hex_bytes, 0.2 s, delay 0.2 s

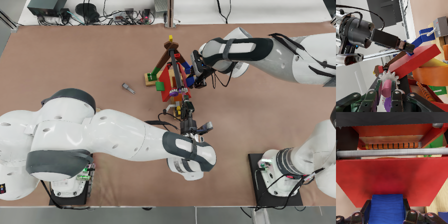R 110 775 460, -49 87 -7, -18 -3 98, 51. L 72 712 335, -7 -3 100, -19 98 2, 16. Camera 934, -1 94 35, 100 1 0

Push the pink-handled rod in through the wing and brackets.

7FC7FC7FB80080080025C805802812800800800FFC
